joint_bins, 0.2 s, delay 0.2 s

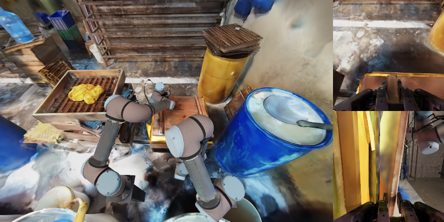R joints 126 -49 146 -106 136 -96, 381 -124 770, 98 -19 11, -10 2 99, 21. L joints 62 -39 73 -152 -75 154, 856 107 771, 51 3 -86, 5 -100 -1, 24. Camera -109 -3 1724, 62 4 -78, 4 -100 -2

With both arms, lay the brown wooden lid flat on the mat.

128 130 128 126 128 128 0 128 129 128 127 128 128 0
